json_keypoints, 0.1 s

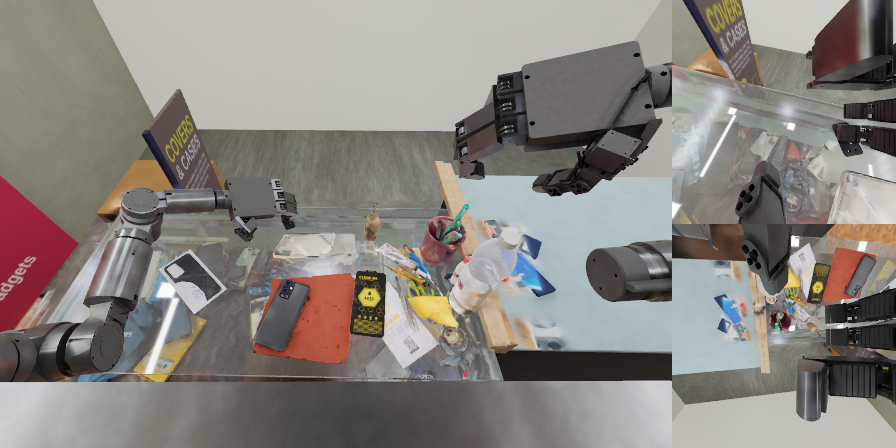R 385 -253 361, 20 -16 -97, -63 -78 0, 61, tips -59 -57 142, -75 -126 141, -52 -147 140, -6 -90 64. L 564 198 37, 13 36 -92, 76 -63 -14, 98, tips -60 61 142, -80 168 130, -62 199 127, -11 105 32. Base. Head 0 50. Camera 58 -1 632, 64 0 -77, 0 -100 0
{"right": {"points": [360.9, -233.6, 476.5, 410.8, -221.8, 360.7, 359.9, -284.9, 360.6], "thumb": [-58.8, -56.8, 142.5], "index": [-74.9, -126.0, 141.3], "middle": [-52.1, -146.7, 140.2], "ring": [-5.5, -89.9, 63.9]}, "left": {"points": [548.8, 154.5, 148.0, 608.7, 160.8, 28.7, 519.0, 235.4, 45.8], "thumb": [-60.5, 61.1, 142.2], "index": [-80.3, 167.6, 130.3], "middle": [-61.7, 199.3, 127.0], "ring": [-11.2, 104.8, 32.0]}, "base": [0.0, 0.0, 0.000], "head": [0.001, 0.870]}

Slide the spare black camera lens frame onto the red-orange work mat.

{"right": {"points": [360.8, -233.8, 476.5, 411.4, -221.2, 360.7, 359.3, -285.7, 360.6], "thumb": [-58.7, -56.9, 142.4]}, "left": {"points": [546.0, 167.4, 147.7, 606.5, 173.9, 28.7, 516.7, 248.4, 45.4], "thumb": [-60.0, 61.0, 142.1], "index": [-80.2, 167.3, 130.3], "middle": [-61.9, 199.7, 126.8], "ring": [-11.1, 104.8, 32.2]}}
